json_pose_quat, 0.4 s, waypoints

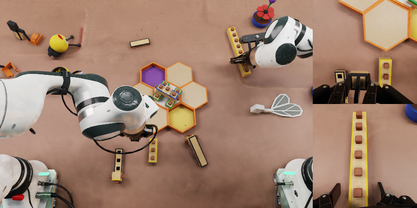R 521 -360 20, 49 9 -87, 18 -98 0, 70. L 135 111 120, -2 2 -100, -6 -100 -2, 31. Camera -89 19 1042, 36 1 -93, 0 -100 -2
{"right": {"position": [0.521, -0.360, 0.020], "rotation": [0.022, -0.963, -0.087, -0.255], "gripper": 0.070}, "left": {"position": [0.135, 0.111, 0.120], "rotation": [0.008, -0.999, 0.029, 0.011], "gripper": 0.031}}

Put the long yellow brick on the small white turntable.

{"right": {"position": [0.518, -0.360, 0.024], "rotation": [0.023, -0.963, -0.086, -0.255]}, "left": {"position": [0.136, 0.111, 0.120], "rotation": [0.008, -0.999, 0.028, 0.014], "gripper": 0.000}}
